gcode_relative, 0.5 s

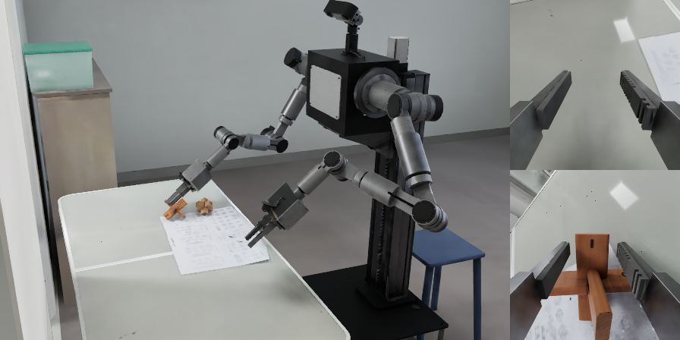R 582 -196 56, 79 8 -61, -36 -75 -56, 43. L 477 354 152, 73 -9 -68, -19 -98 -8, 44. Camera 950 1674 864, -32 -88 -34, -94 35 0

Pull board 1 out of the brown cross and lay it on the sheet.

T1 G91 G1 X2.2 Y-0.3 Z-2.2 A-0.2 B0.0 C-0.1 S42.7
T2 G91 G1 X2.9 Y-2.4 Z-1.4 A1.1 B0.6 C-1.1 S42.7
